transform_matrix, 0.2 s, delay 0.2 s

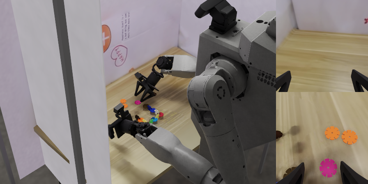R 534 -50 43, 19 70 -68, 94 -33 -8, 53. L 455 242 135, 95 0 -32, 0 -100 0, 89. Camera -574 1246 1542, 50 -57 -65, -76 -65 0
right matrix: 0.284 0.939 0.193 0.534 0.627 -0.334 0.704 -0.050 0.725 -0.079 -0.684 0.043; gripper: 0.053
left matrix: 0.320 0.005 0.947 0.455 0.003 -1.000 0.004 0.242 0.947 0.002 -0.320 0.135; gripper: 0.089

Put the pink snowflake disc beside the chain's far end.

right matrix: 0.286 0.938 0.198 0.539 0.626 -0.339 0.703 -0.053 0.726 -0.077 -0.684 0.021; gripper: 0.054
